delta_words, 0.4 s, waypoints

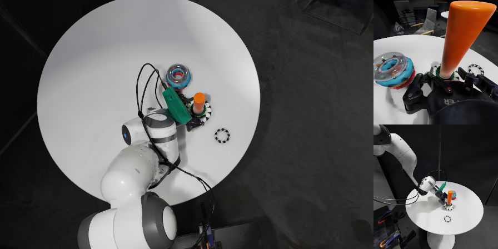R 36 1239 343, 70 57 43, 52 0 -85, 79. Camera 1294, -1 98 22, 100 1 0

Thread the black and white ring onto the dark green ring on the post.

R left 35 up 24 near 41 tipaway 0 open 1
